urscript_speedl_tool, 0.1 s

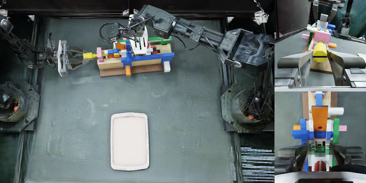R 2 860 398, -16 99 -3, -10 1 99, 40. L -190 904 376, 99 0 11, 11 -21 -97, 25. Camera 993, 1 97 25, 100 -1 0

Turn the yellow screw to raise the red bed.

speedl(in_tool([0.000, 0.000, 0.000, 0.00, 0.00, 0.00]), a=5) # right
rq_move(255) # right
speedl(in_tool([0.001, -0.003, 0.002, -0.03, 0.00, 1.57]), a=5) # left
rq_move(255) # left
